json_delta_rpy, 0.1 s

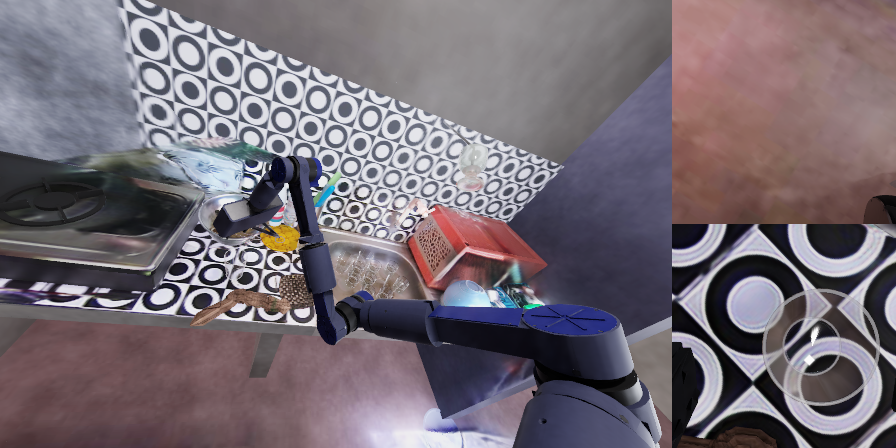R 714 -237 212, 40 10 -91, 24 -97 -1, 45. L 390 425 -244, 42 0 -91, 1 -100 0, 82. Base. Head -41 43. Camera 243 -38 686, 51 -64 -57, -58 -75 32

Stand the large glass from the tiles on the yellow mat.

{"right": {"position": {"x": -1.4, "y": -3.1, "z": -13.9}, "rotation": {"roll": -0.1, "pitch": -0.2, "yaw": -0.2}, "grip": 0.77}}
